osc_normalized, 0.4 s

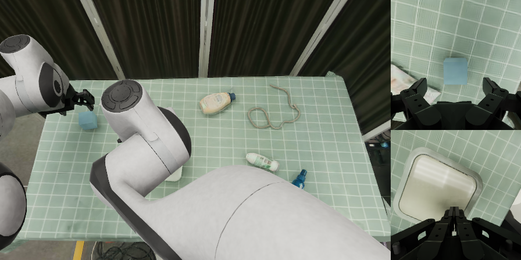R 414 101 210, 0 1 -100, -91 -42 0, 1. L 599 397 116, 0 0 -100, -23 97 0, 85. Camera 206 -28 884, 40 2 -92, 3 -100 0

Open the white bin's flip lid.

[-0.001, -0.001, -0.066, 0.000, 0.000, 0.000, 1.00, 0.000, 0.000, 0.000, 0.000, 0.000, 0.000, -1.00]
